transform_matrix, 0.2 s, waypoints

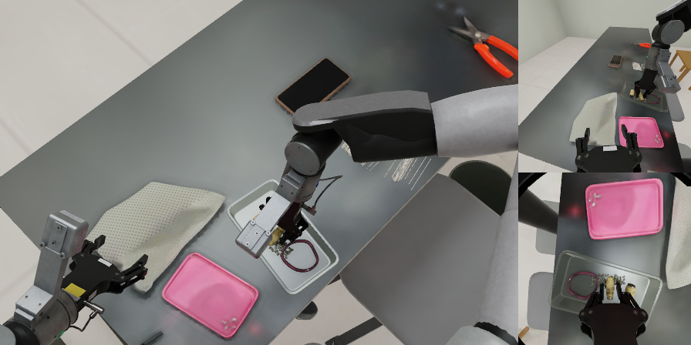R 352 -203 20, 0 24 -97, 99 13 3, 26. L 465 34 159, 28 -74 -62, -94 -34 -2, 69. Camera 127 62 965, 32 -31 -90, -70 -72 0
right matrix: -0.138 0.990 0.001 0.352 0.962 0.134 0.238 -0.203 0.235 0.034 -0.971 0.020; gripper: 0.026
left matrix: 0.194 -0.941 0.276 0.465 -0.586 -0.337 -0.737 0.034 0.787 -0.019 -0.617 0.159; gripper: 0.069

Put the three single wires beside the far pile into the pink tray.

right matrix: -0.136 0.991 0.002 0.353 0.963 0.132 0.235 -0.207 0.233 0.034 -0.972 0.034; gripper: 0.031
left matrix: 0.218 -0.922 0.319 0.471 -0.552 -0.386 -0.739 0.062 0.805 -0.015 -0.593 0.168; gripper: 0.070
